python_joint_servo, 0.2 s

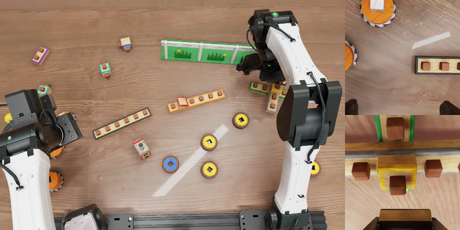R joints 4 132 115 -86 25 -64, 415 -296 98, -11 -47 -87, 95 -30 5, 31. L joints 18 65 56 -60 5 -8, 240 314 164, 37 2 -93, 40 -91 14, 58. Camera 20 38 903, 33 -1 -94, -2 -100 0
right.servo_j([0.075, 2.297, 2.014, -1.499, 0.445, -1.114])
right.gripper.move(0.031)
left.servo_j([0.317, 1.141, 0.970, -1.040, 0.081, -0.135])
left.gripper.move(0.058)

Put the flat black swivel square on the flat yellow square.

right.servo_j([0.074, 2.321, 1.999, -1.494, 0.444, -1.115])
right.gripper.move(0.000)
